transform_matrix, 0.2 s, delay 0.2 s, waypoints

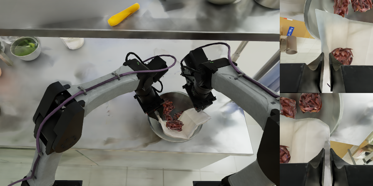R 287 -232 187, 15 -8 -98, 32 -94 13, 9. L 258 -78 174, -11 -29 -95, 44 -87 21, 9. Camera -4 -19 843, 48 1 -88, 0 -100 -1
right matrix: 0.936 0.318 0.153 0.287 0.332 -0.940 -0.082 -0.232 0.118 0.128 -0.985 0.187; gripper: 0.009
left matrix: 0.889 0.444 -0.111 0.258 0.398 -0.870 -0.291 -0.078 -0.226 0.215 -0.950 0.174; gripper: 0.009

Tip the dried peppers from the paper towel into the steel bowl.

right matrix: 0.934 0.356 0.031 0.265 0.356 -0.919 -0.170 -0.246 -0.032 0.170 -0.985 0.195; gripper: 0.000
left matrix: 0.873 0.437 -0.217 0.247 0.352 -0.872 -0.341 -0.077 -0.338 0.221 -0.915 0.183; gripper: 0.000
